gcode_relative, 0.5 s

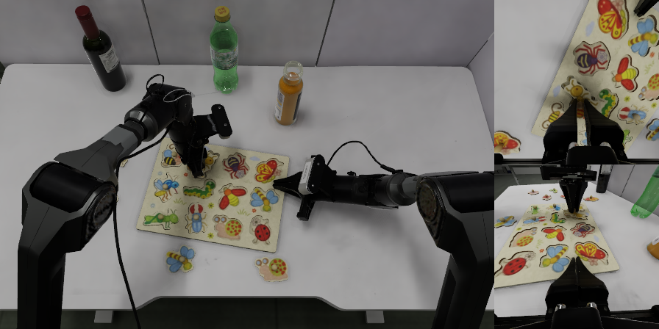R 361 -77 17, 23 85 -46, 96 -27 0, 0. L 408 102 30, -4 -14 -99, -95 -30 8, 11. Camera 9 -3 847, 44 0 -90, 1 -100 1

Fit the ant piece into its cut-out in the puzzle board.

T1 G91 G1 X0.0 Y0.0 Z0.6
T2 G91 G1 X4.1 Y-0.3 Z-2.1 A0.0 B0.0 C0.0 S0.0
